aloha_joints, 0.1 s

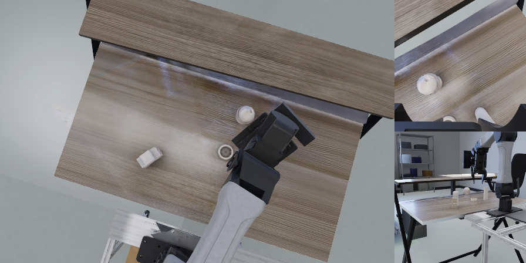R joints -16 93 73 -43 7 14, 342 -106 120, 40 -24 -88, -53 -85 -1, 53. Camera 276 18 848, 9 3 -100, 29 -96 0
[-0.276, 1.621, 1.273, -0.747, 0.119, 0.251, 0.72]

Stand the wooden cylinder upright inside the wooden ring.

[-0.352, 1.595, 1.351, -0.911, 0.039, 0.104, 0.73]
